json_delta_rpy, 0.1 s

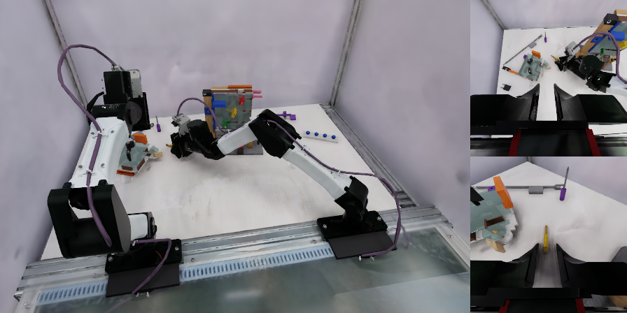R 481 211 18, 73 63 -27, 66 -75 1, 38. L 288 291 268, 90 -4 -44, -4 -100 0, 30. Camera -472 137 727, 76 -14 -63, -17 -98 0

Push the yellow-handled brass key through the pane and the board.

{}
